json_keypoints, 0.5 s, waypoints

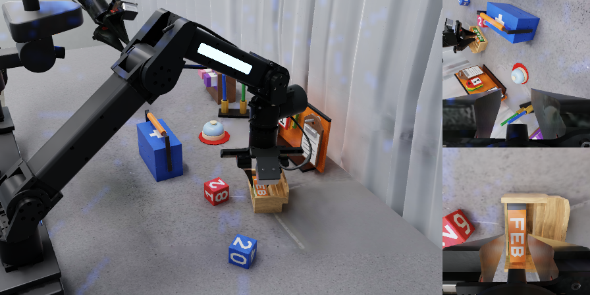R 474 -196 44, -1 1 -100, 91 -42 -1, 32. L 342 259 236, 31 -65 -70, -20 67 -71, 35. Camera 23 -833 611, 41 74 -53, 87 -49 0
{"right": {"points": [475.0, -197.2, 164.4, 451.0, -185.5, 44.6, 497.7, -207.4, 44.2]}, "left": {"points": [305.4, 336.8, 319.4, 336.7, 277.7, 216.1, 347.5, 240.7, 255.1]}}

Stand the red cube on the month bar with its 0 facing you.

{"right": {"points": [429.2, -173.7, 194.4, 387.9, -166.0, 74.5, 470.2, -179.8, 74.3]}, "left": {"points": [305.4, 336.8, 319.4, 336.6, 277.9, 215.9, 347.5, 240.5, 255.3]}}
